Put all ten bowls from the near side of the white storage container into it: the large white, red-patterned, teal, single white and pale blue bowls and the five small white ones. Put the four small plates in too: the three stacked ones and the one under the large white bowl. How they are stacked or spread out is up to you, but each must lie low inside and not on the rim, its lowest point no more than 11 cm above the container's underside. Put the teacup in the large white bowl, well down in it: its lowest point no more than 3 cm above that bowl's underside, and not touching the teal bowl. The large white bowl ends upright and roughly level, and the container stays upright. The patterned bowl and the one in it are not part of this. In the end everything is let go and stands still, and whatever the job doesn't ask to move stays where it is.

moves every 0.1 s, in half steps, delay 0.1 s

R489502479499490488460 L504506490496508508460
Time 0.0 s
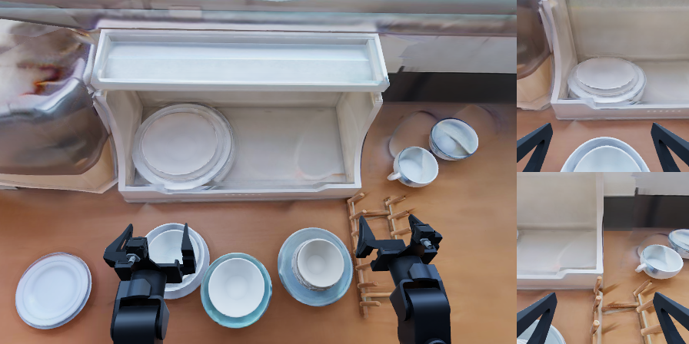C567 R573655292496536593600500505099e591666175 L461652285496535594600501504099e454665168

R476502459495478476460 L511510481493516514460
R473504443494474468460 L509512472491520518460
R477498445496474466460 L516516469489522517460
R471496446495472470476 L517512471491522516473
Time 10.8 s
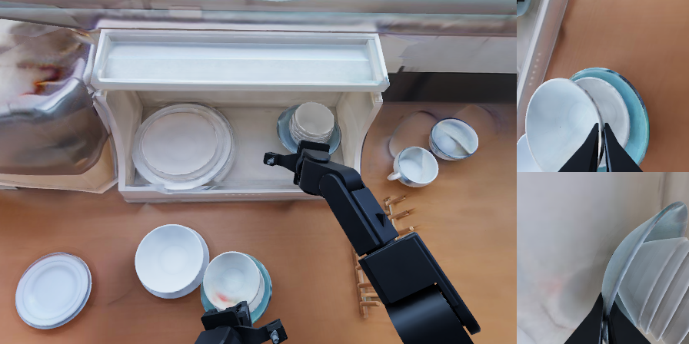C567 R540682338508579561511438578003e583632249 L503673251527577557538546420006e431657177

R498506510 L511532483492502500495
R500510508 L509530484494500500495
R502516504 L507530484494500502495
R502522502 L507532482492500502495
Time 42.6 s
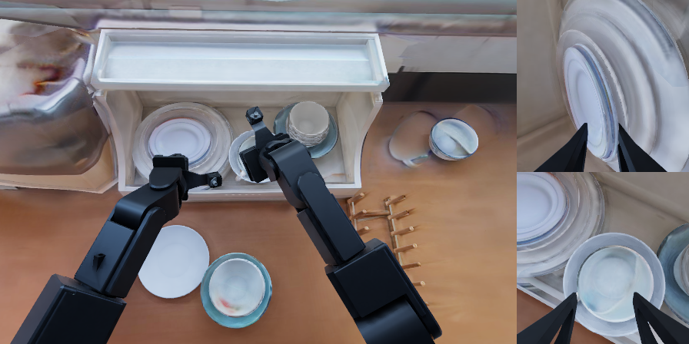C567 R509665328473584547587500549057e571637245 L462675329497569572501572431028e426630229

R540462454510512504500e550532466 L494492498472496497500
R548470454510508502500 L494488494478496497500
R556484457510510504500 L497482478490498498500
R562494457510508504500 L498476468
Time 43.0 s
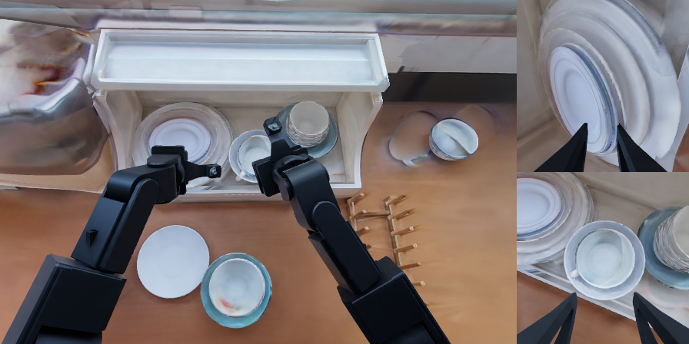C567 R515658320476580555591500541057e578643239 L461673328497581558503558419028e428626234

R576496464510510502500 L507476448502502498500
R580494466510512502500 L498492428502502500500
R578494466510510502500e564520455 L494506418504504500500
R576494464510510502500e566518453 L494504418506504500500
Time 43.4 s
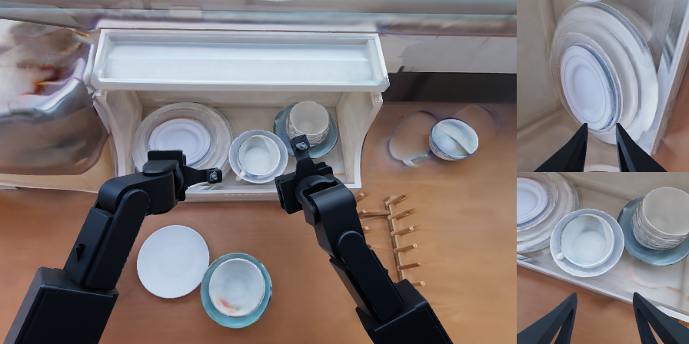C567 R527657313478576561594499535057e587649230 L463666321497579561504561421028e424629228

R578496464510508500500 L496504418506506498500
R568498459510508502500 L496508418508506498500
R572496460510510504500 L492514416506506500500
R574494462510510502500 L492518412506508500500
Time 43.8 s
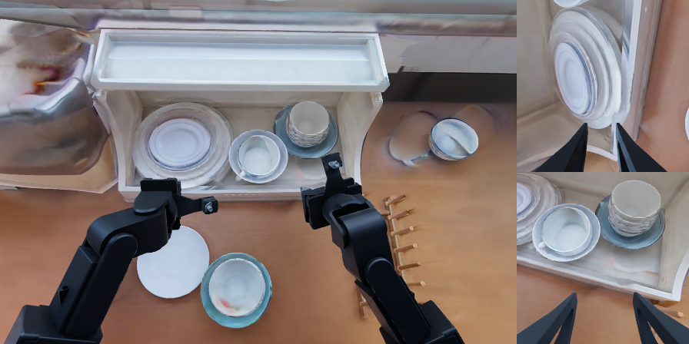C567 R539656307480571567596499529057e597652221 L462665308499575566503566425028e418635216

R578494462510510502500 L492514414506506500500
R576492462510510502500 L490514413506506502500
R576494460508510500500 L492514416506506502500
R574494462510510500500 L492514414506506502500
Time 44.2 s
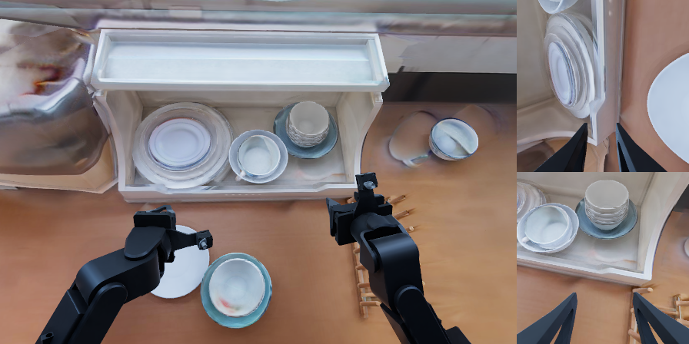C567 R552654300484566573597499522057e606654211 L461666294501571570501570429028e412637202

R574492462510510502500 L492514412506506502500
R574496458508508502500 L494514412504508502500
R572494460510508502500 L494512412504508502500
R572494460508510500500 L492510414506506502500
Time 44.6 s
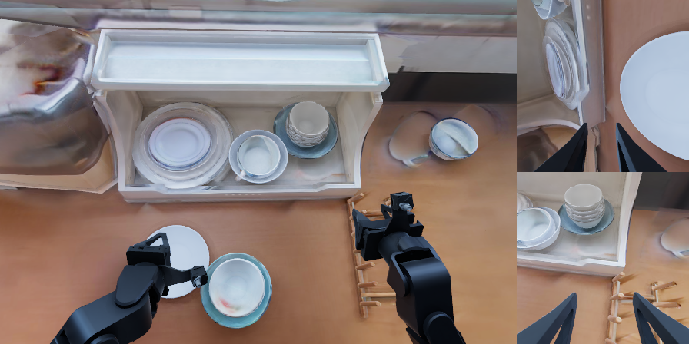C567 R565653294487560579599500516057e613655200 L460668280504566575499575434028e406636188

R545496472504506500500 L494516412504506502500
R521496487 L496520412502508500500
R508496494 L496520414504508502506
R508498494 L492524414504506502506e484478423
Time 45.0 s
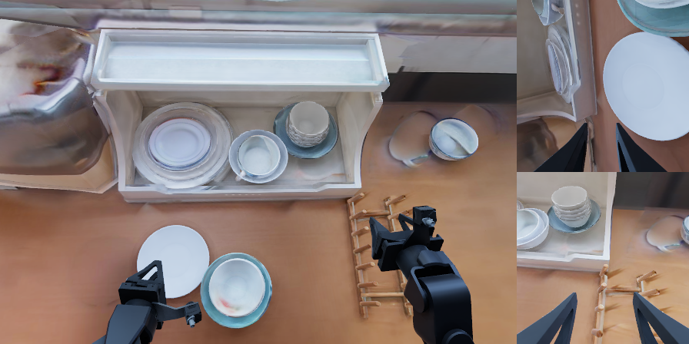C567 R571653291490558581599500513057e618654193 L459669266506561579497579439029e401632175

R508498494 L498528414502506500500e488478425
R508498494 L498528420500506502500
R508500494 L497518442498506502500
R506502496 L500522452498504502500
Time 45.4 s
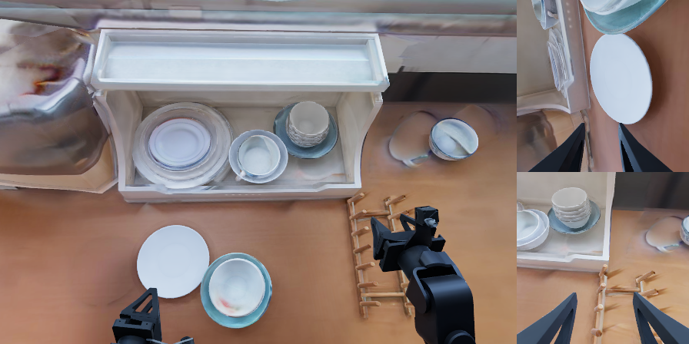C567 R572652290489557581599500513057e618654193 L458672254508557582496582444033e399628163

L502526458502506502500
L502534454498506500500
L498540466494504502500
L493542480492502504500
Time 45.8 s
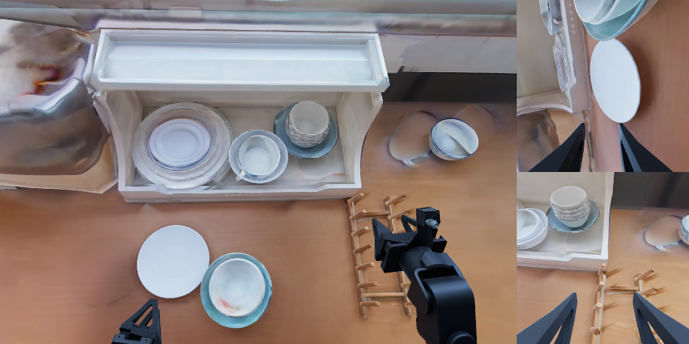C567 R573652290490557581599500513057e619654192 L459673250511552585496586448033e398627159

L495536488494500504500
L496534490496502504500
L502534490
L500534492496502502500
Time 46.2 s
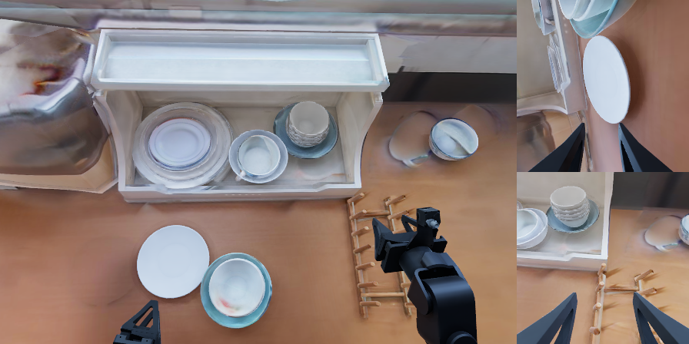C567 R573652290490557581599500513057e619654192 L458677250511552584494585448033e399628158

L500526494
L498520492
L498516490
L500512490
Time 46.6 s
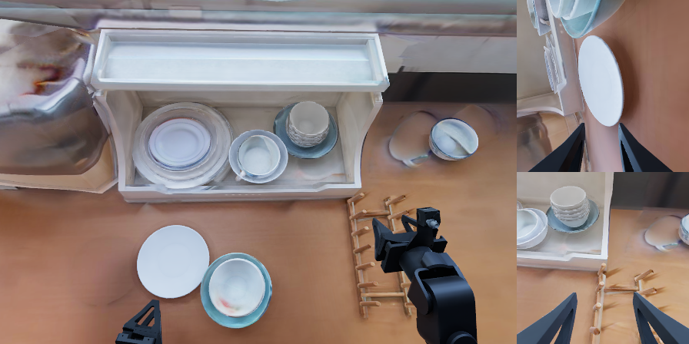C567 R573652290490557581599500513057e619654192 L458679250511552585493585448033e399629158

L500514490
L500514490
L500514490
L500510492
L500508492
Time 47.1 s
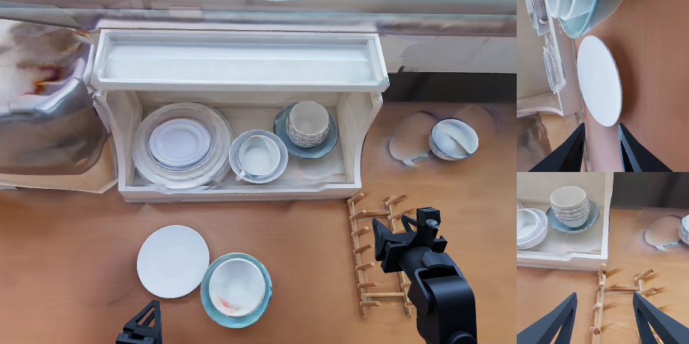C567 R573652290490557581599500513057e619654192 L458680250511553584493585448033e400629158

L500506494
L500504496
L500502498
hold
L502516506
L505530514
L505538520
L502528532
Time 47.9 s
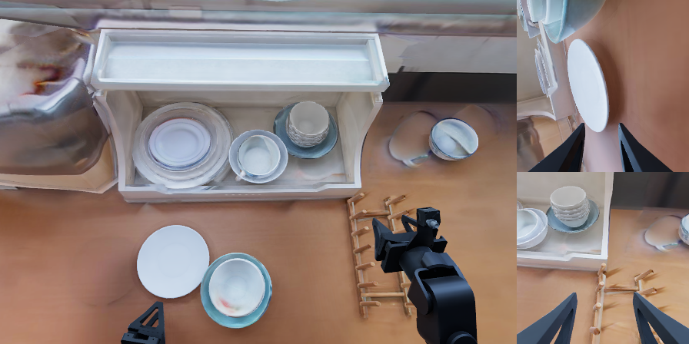C567 R573652290490557581599500513057e619654192 L459685249512555583493584446033e401631159

L500518536
L500512534
L502504536
L500502536
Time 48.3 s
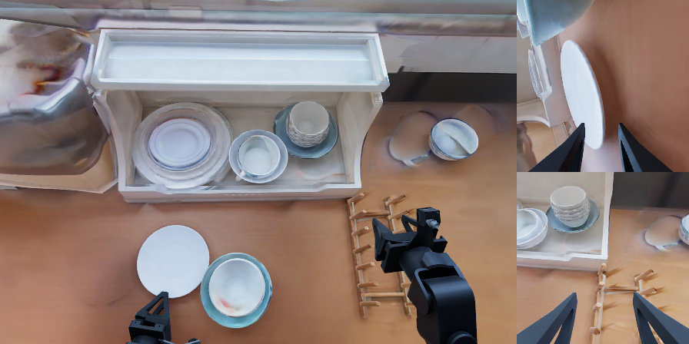C567 R573652290490557581599500513057e619654192 L460690255511554583493584446033e404636162

L501498526
L499496514
L498496506502500500467
L500496506502500500467
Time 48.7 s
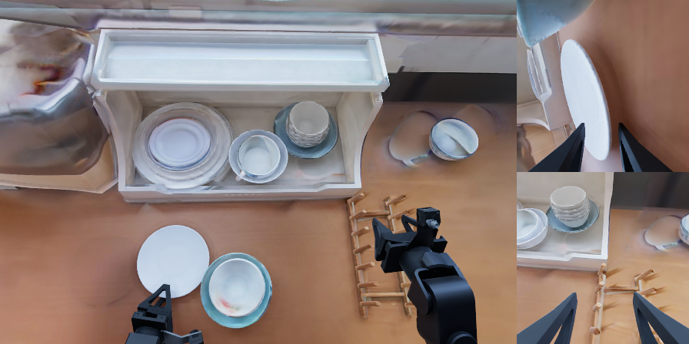C567 R573652290490557581599500513057e619654192 L460690258511554583493584446026e405637164

L498496506502500500482
L500496506
L500496504
L500496504
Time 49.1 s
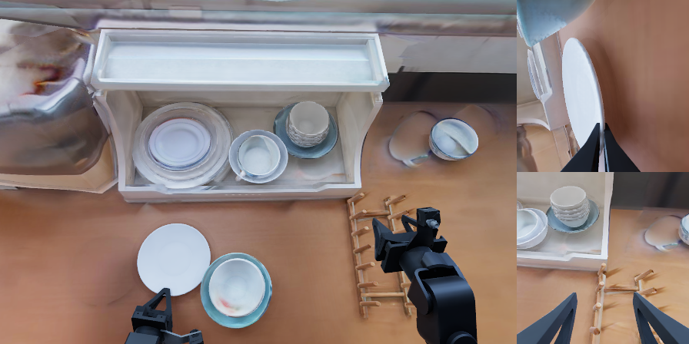C567 R573652290490557581599500513057e619654192 L460690258511554584493584447003e405637164

L494478508
L488460509504500500497
L485430513506500498497
L481400519510500498497
L485372527518500499497
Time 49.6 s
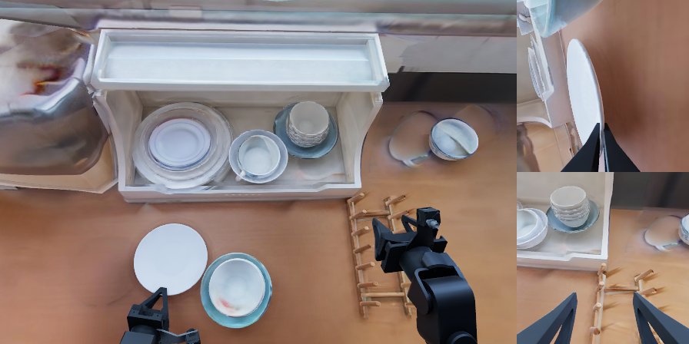C567 R573652290490557581599500513057e619654192 L458686259511555583493583445003e403634165

L493360530520502497497
L499402522516504497497
L501444512512502499497
L504480502
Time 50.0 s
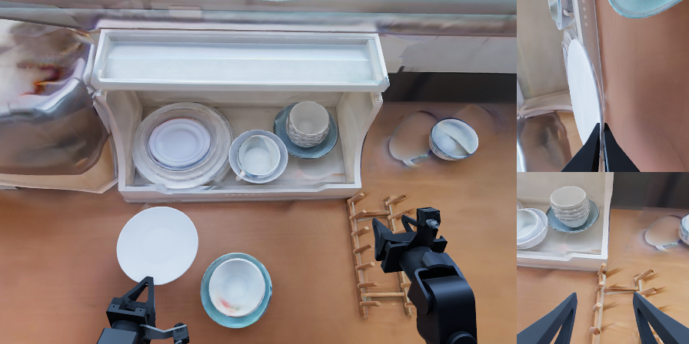C567 R573652290490557581599500513057e619654192 L456669263511549587493587452003e398628166

L504484500
L504482500
L504482500
L504484500
L502492500
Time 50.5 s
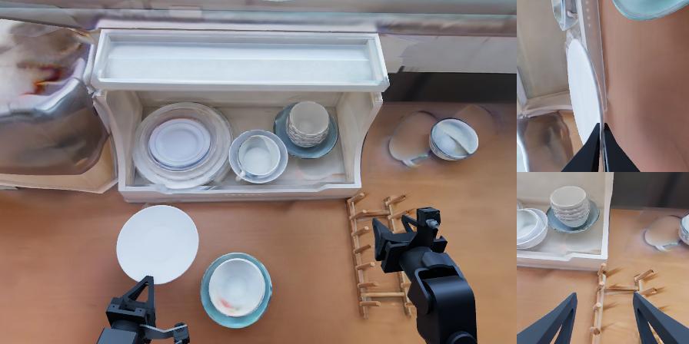C567 R573652290490557581599500513057e619654192 L456667263511548587494588453003e398628166

hold
hold
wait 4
L501500526
L503500552498496500497
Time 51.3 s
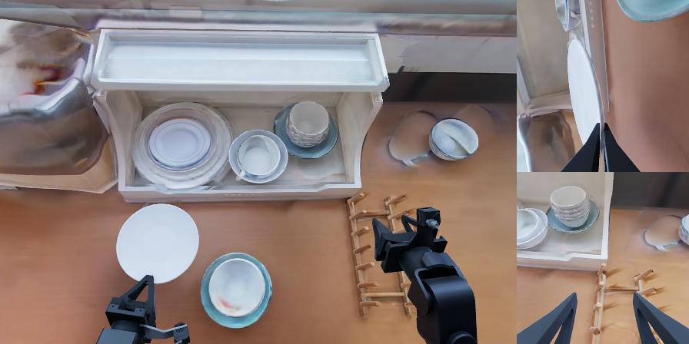C567 R573652290490557581599500513057e619654192 L456666263511547587493588453003e399629167

L504498576500492498497
L508502578500492498497
L509514571496494500497
L507514570498494500497
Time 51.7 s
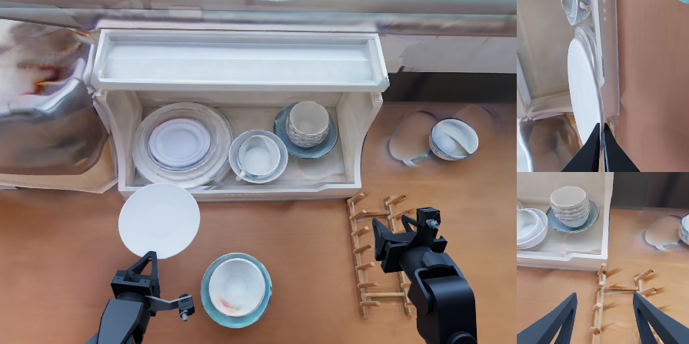C567 R573652290490557581599500513057e619654192 L457664276508547588495588454003e402634175

L506512572498494498497
L507514570496494500497
L508512573496492500497
L510512573498492498497
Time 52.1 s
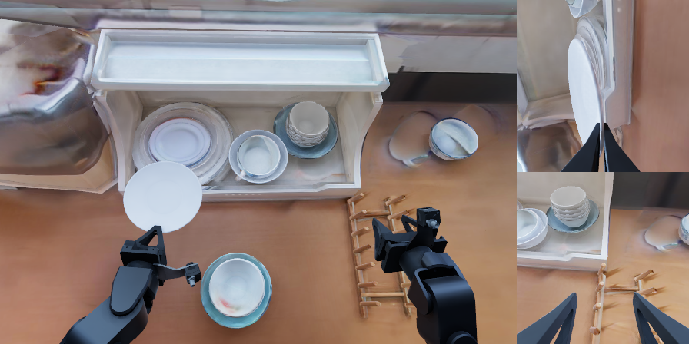C567 R573652290490557581599500513057e619654192 L458665289504547588497588453003e408638186

L510512573498494498497
L509514571496494500497
L506512572496494502497
L510508575498494502497
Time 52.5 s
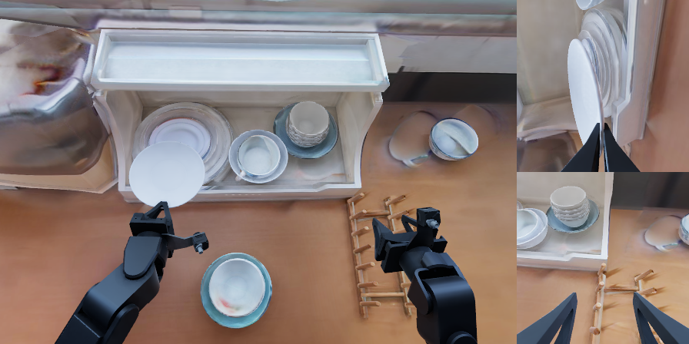C567 R573652290490557581599500513057e619654192 L459665302501547588500588453003e414641197

L510510575496494502497
L511512571496496500497
L506510546
L502518538494498502497
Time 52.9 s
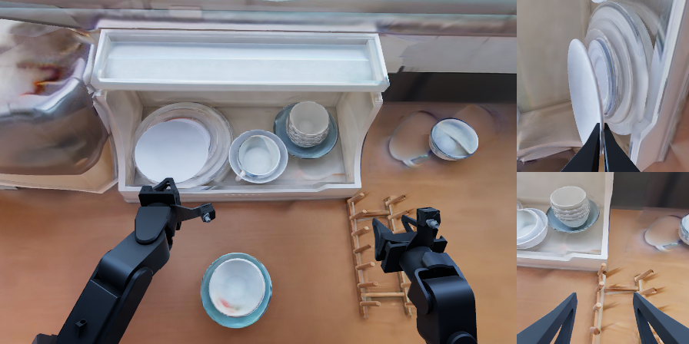C567 R573652290490557581599500513057e619654192 L460665314498548588502588452003e420641208

L504526538492498502497
L508520544492498502497
L509510528
L507514522494500502497
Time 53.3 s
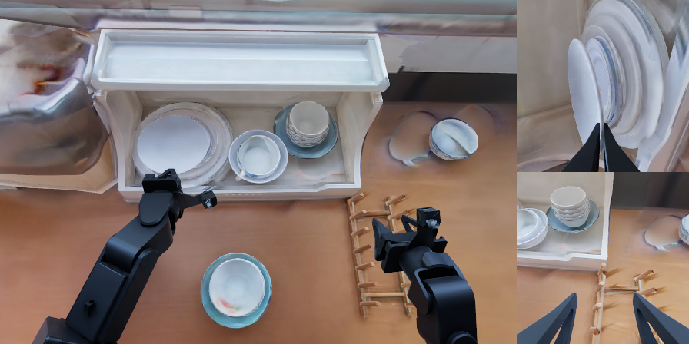C567 R573652290490557581599500513057e619654192 L460668320497551586503586449003e422640213

L505522518492500502497
L507520520492500502497
L509514520494500502497
L507512520494502502497
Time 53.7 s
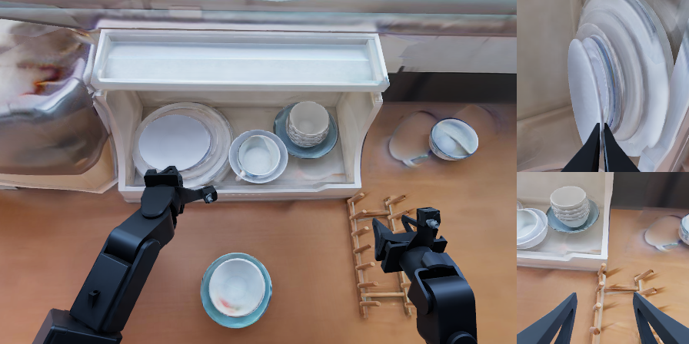C567 R573652290490557581599500513057e619654192 L460670323496554584503584446003e424640216

L509514518494502500497
L505514518494500502497
L507512514
L509506510
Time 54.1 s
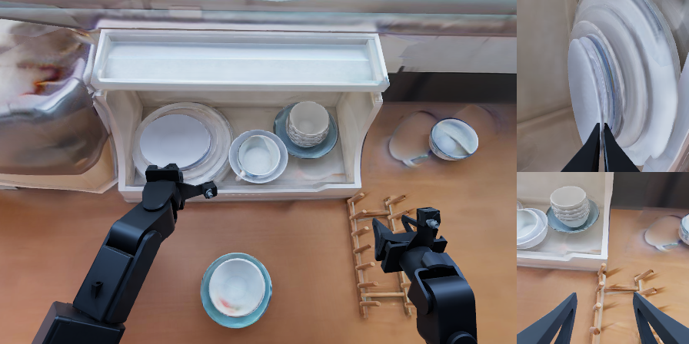C567 R573652290490557581599500513057e619654192 L460672325496557582503582443003e425639218

L510504508
L512502507498502500515
L510502506498502500515
L508502504498502500512
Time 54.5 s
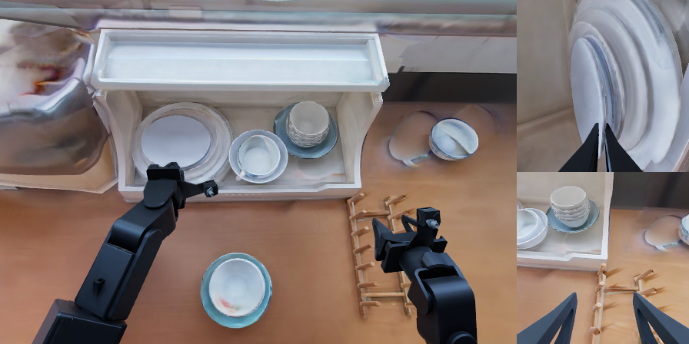C567 R573652290490557581599500513057e619654192 L460672326496557582503582443011e426639219

L504508500
L500510498
L500504500
L500504498
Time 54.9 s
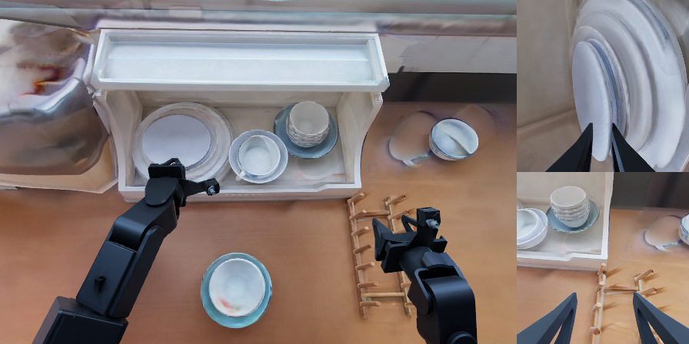C567 R573652290490557581599500513057e619654192 L461672327497557582503582443017e426638221

L500504498
L500504498
L500504498
hold
L500502490484500499500
L501502482468500498500
L501478486474500499500
L499474482476498497500
L500466468486500497500
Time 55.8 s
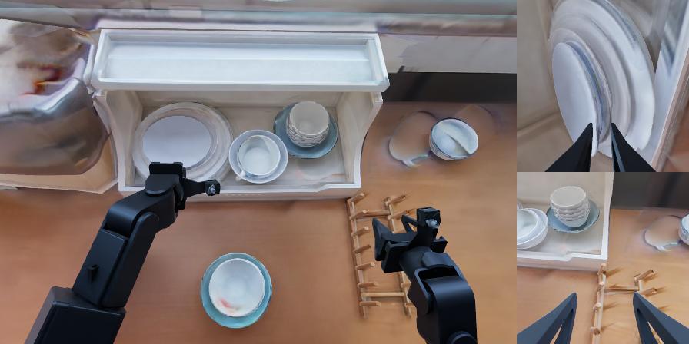C567 R573652290490557581599500513057e619654192 L461673322497574568502568426018e426636223

L504452464496504498500
L512454453502508498500
L507468440502508498500
L508490428500508500527
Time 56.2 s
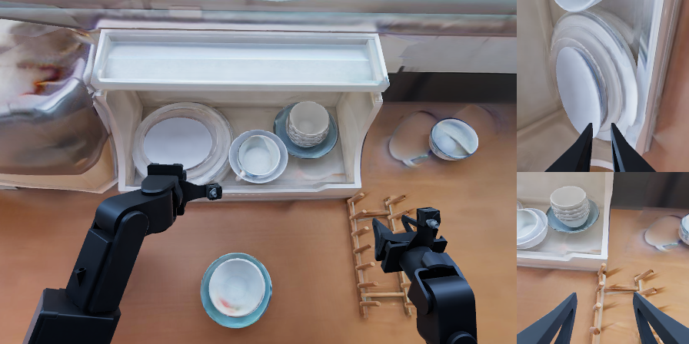C567 R573652290490557581599500513057e619654192 L464666315500577563500563423018e426637222

L509496430502508500527
L522498427502510498515
L518500427502510500500
L518502427500510500500
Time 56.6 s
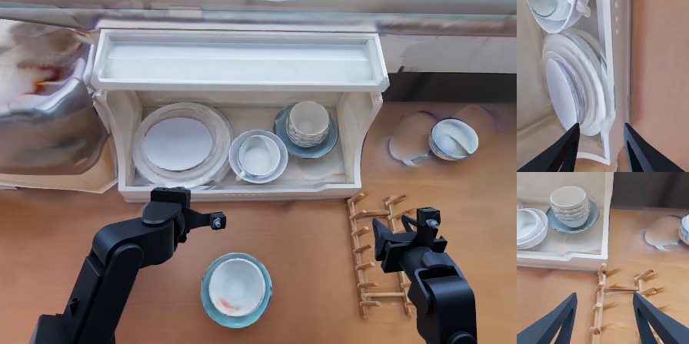C567 R573652290490557581599500513057e619654192 L468666302504578562495563422044e424641213

L516500427500508502500
L518500427500508500500
L520502425500510500500
L516502425502510500500e476504451
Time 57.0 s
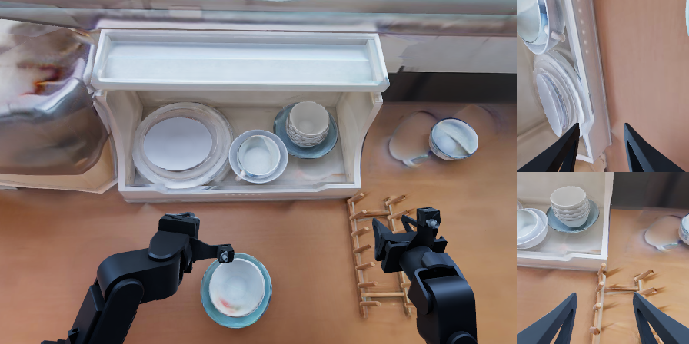C567 R573652290490557581599500513057e619654192 L473668288508579561490561421044e423645205

L518500425500510500500e474500453
L516504423500512504500
L526506423500512500500
L526508419498512502500
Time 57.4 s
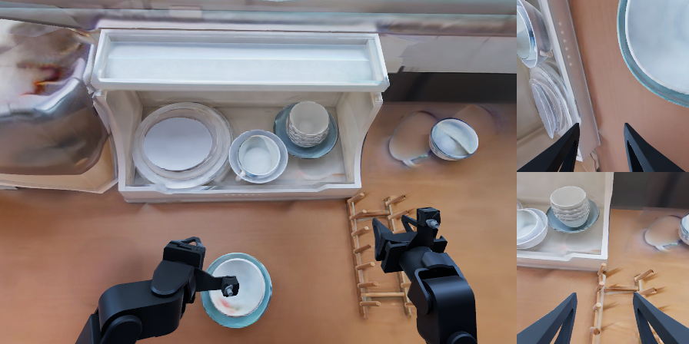C567 R573652290490557581599500513057e619654192 L477668275512579560485561422044e420647197

L524506421498512502500
L526504421500512500500
L524504419498512500500
L522506417498512502500e482494459
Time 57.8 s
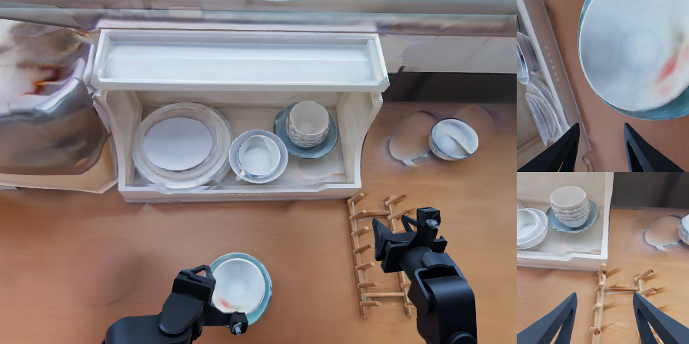C567 R573652290490557581599500513057e619654192 L483670262516580558479560422044e420648189

L522502427500512500500e482492463
L511502446500510502500
L510502456500506502500
L510500458500506502500
